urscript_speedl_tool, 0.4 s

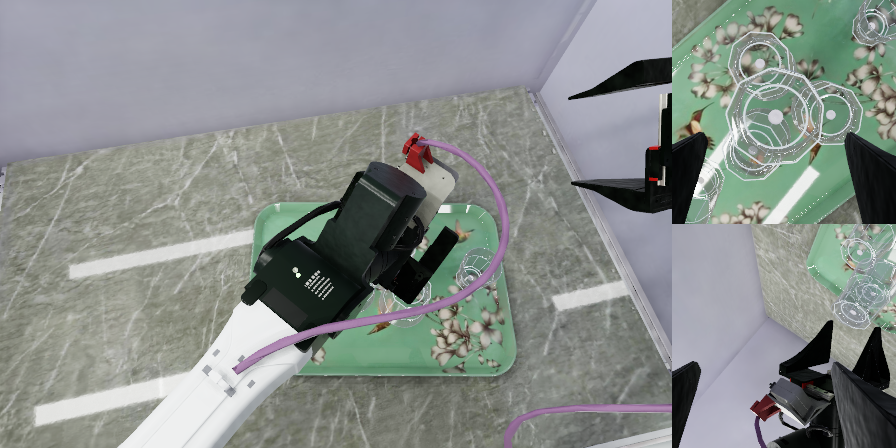R 270 371 273, -36 77 52, 13 59 -79, 86. L 76 535 219, 46 68 57, 77 1 -63, 85. Camera 743, 1 91 42, 100 -1 0

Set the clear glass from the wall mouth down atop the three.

speedl(in_tool([0.000, 0.000, 0.000, 0.00, 0.00, 0.00]), a=5) # right
rq_move(0) # right
speedl(in_tool([0.069, -0.001, -0.058, 0.00, 0.10, -0.01]), a=5) # left
rq_move(1) # left
